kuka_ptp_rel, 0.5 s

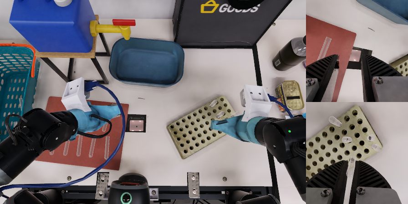R joints 11 64 -44 -1 60 18, 216 -246 258, 25 4 -97, -8 -100 -6, 9. L joints -36 75 -47 -7 41 -45, 249 98 248, 33 -31 -89, 18 -90 39, 31. Camera 112 -23 849, 28 0 -96, 0 -100 0

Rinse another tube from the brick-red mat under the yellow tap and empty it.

R: PTP_REL {A1 0.04, A2 0.33, A3 1.00, A4 -0.27, A5 -1.39, A6 0.11}
R: GRIP(0.0)
L: PTP_REL {A1 2.65, A2 15.71, A3 -11.98, A4 2.19, A5 14.53, A6 17.82}
L: GRIP(32.1)
